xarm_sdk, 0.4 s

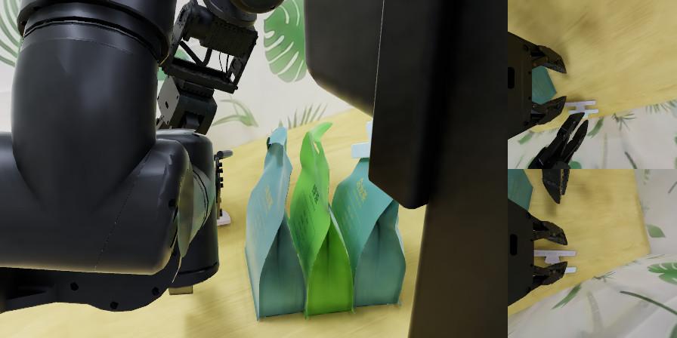R 332 112 77, 11 42 -90, 96 -27 -1, 45. L 186 139 75, 50 -24 -84, 75 -36 55, 61. Camera -552 479 743, 71 -43 -56, -52 -85 0
right.set_servo_cartesian([331.9, 111.6, 76.6, -179.5, -25.4, 74.3])
right.set_gripper_position(405)
left.set_servo_cartesian([185.7, 138.5, 74.8, 146.7, -0.1, 64.4])
left.set_gripper_position(550)

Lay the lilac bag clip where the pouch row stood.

right.set_servo_cartesian([341.7, 83.0, 114.9, -179.9, -25.7, 74.2])
right.set_gripper_position(408)
left.set_servo_cartesian([185.6, 138.4, 74.7, 146.7, 0.0, 64.4])
left.set_gripper_position(543)
